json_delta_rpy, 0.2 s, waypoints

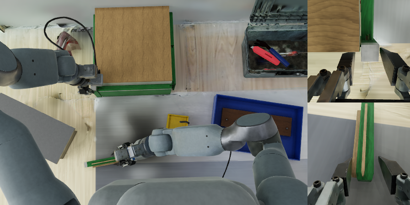R 136 197 14, -18 67 -72, 97 25 -1, 39. L 418 262 140, 0 -15 -99, -100 0 0, 35. Camera 133 31 1330, 18 -1 -98, -3 -100 0

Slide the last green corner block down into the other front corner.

{"right": {"position": {"x": 6.2, "y": 3.5, "z": 1.3}, "rotation": {"roll": 0.3, "pitch": 0.0, "yaw": -0.1}, "grip": 0.33}, "left": {"position": {"x": 0.2, "y": 0.1, "z": 0.1}, "rotation": {"roll": 0.0, "pitch": 0.1, "yaw": -0.1}}}
